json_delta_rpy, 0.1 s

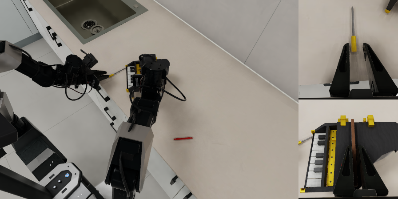R 480 -58 136, 66 63 -40, 69 -73 -1, 5. L 408 131 32, 84 -22 -50, -25 -97 0, 22. Camera 96 -385 750, 40 33 -85, 63 -77 -1

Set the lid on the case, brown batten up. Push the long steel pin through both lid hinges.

{"right": {"grip": 0.00}, "left": {"position": {"x": 2.2, "y": -0.6, "z": -4.0}, "rotation": {"roll": 0.0, "pitch": 0.6, "yaw": -0.2}, "grip": 0.21}}
